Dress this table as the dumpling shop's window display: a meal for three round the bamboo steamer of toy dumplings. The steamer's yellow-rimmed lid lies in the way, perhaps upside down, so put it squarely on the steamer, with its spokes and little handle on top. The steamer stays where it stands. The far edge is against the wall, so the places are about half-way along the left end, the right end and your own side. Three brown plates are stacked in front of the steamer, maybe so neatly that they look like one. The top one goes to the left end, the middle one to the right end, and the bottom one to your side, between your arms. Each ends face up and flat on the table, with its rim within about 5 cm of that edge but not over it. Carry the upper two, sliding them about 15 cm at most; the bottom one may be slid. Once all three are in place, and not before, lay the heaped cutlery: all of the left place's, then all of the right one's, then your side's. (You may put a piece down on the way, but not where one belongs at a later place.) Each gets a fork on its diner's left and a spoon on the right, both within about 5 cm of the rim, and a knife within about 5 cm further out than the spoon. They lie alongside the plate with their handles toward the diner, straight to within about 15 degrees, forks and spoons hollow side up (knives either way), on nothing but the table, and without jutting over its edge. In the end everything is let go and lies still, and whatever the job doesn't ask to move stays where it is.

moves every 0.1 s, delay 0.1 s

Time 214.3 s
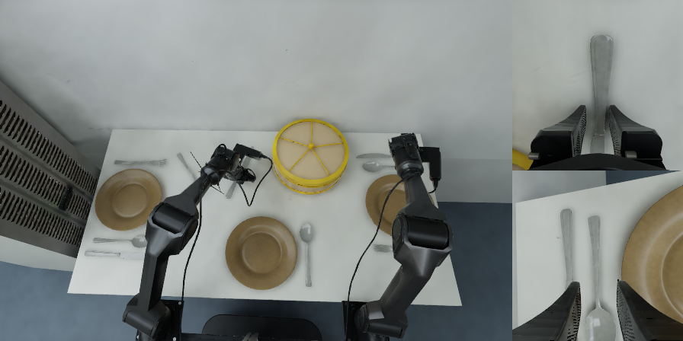C565 R613720358544586525495530405025 L476746360508598517408500540026

L499503500
L499503500
L499503501500500501474
L499503500500500501474
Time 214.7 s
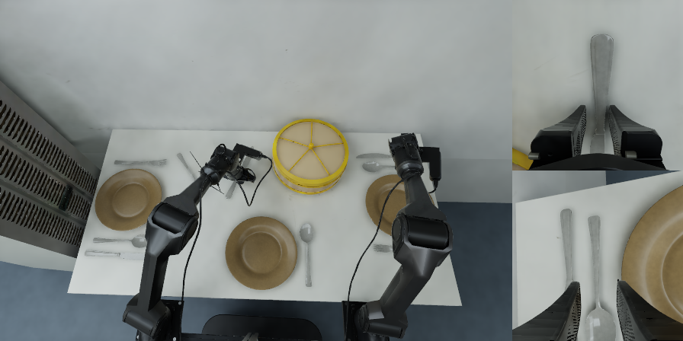C565 R613720358544586525495530405025 L476746360508598517408500540014

L500503499499500501487
L500502499499500501487
L500502499499500501487
L500502499
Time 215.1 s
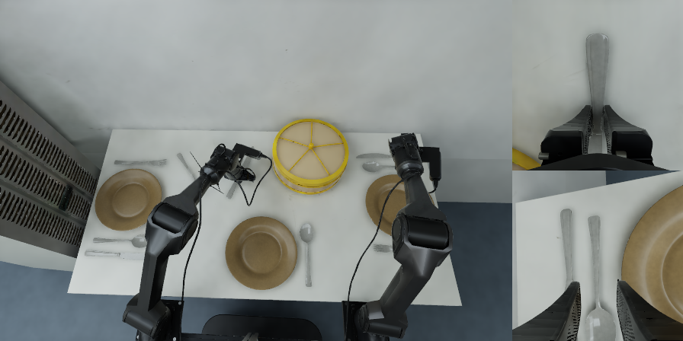C565 R613720358544586525495530405025 L476746360508598517408500540014

L500502499
L499502499
L499502499
L499502499
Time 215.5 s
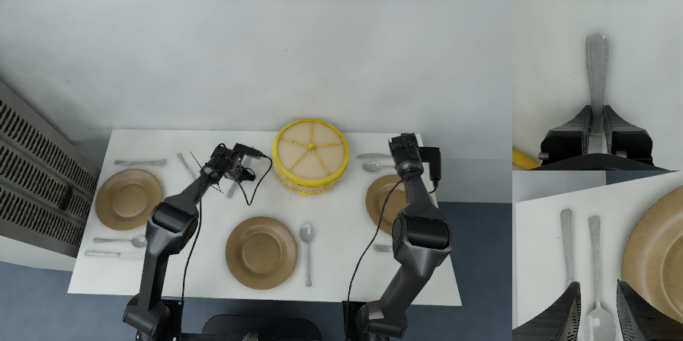C565 R613720358544586525495530405025 L476746360508598517408500540014

L499502498
L499502498
L499502498
L499501499
L499502499
L499487498
L500473497
L509470488500498500490
L518467479500496499490
L524466478502495498490
L528470474502495497490
